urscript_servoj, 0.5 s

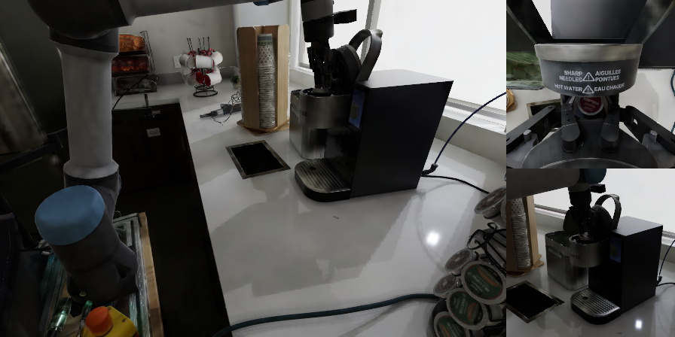R joints -187 -73 69 -95 -92 9, 664 42 323, 16 -5 -99, -29 -96 0, 47. Camera 180 -524 469, 36 79 -50, 90 -44 -5
servoj([-3.2694, -1.2787, 1.2004, -1.6623, -1.6013, 0.1604])
rq_move(115)

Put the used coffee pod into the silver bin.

servoj([-3.2674, -1.2717, 1.0996, -1.5695, -1.6017, 0.1622])
rq_move(142)
